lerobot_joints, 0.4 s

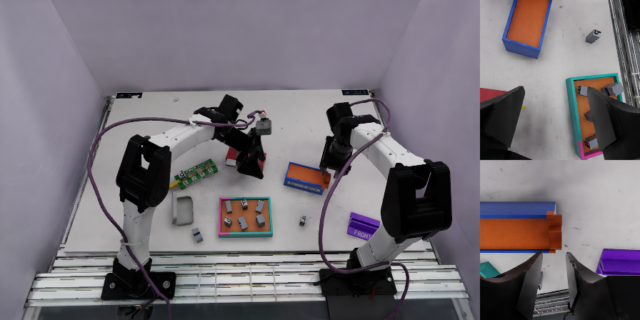R joints 7 93 69 -53 6 26, 307 -268 98, 24 -8 -97, -34 -94 -1, 31. L joints -32 122 99 -42 59 42, 322 -53 126, -27 -83 -48, -94 13 30, 83. Camera -172 7 881, 56 1 -83, -2 -100 -2
{"right_j1.pos": 7.2, "right_j2.pos": 92.7, "right_j3.pos": 68.8, "right_j4.pos": -52.7, "right_j5.pos": 5.8, "right_j6.pos": 26.2, "right_grip.pos": 36, "left_j1.pos": -31.7, "left_j2.pos": 122.3, "left_j3.pos": 98.8, "left_j4.pos": -42.5, "left_j5.pos": 58.6, "left_j6.pos": 42.2, "left_grip.pos": 99}

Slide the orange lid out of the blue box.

{"right_j1.pos": 7.2, "right_j2.pos": 92.7, "right_j3.pos": 68.8, "right_j4.pos": -52.7, "right_j5.pos": 5.8, "right_j6.pos": 26.2, "right_grip.pos": 36, "left_j1.pos": -38.2, "left_j2.pos": 139.5, "left_j3.pos": 115.0, "left_j4.pos": -33.1, "left_j5.pos": 56.1, "left_j6.pos": 53.1, "left_grip.pos": 100}
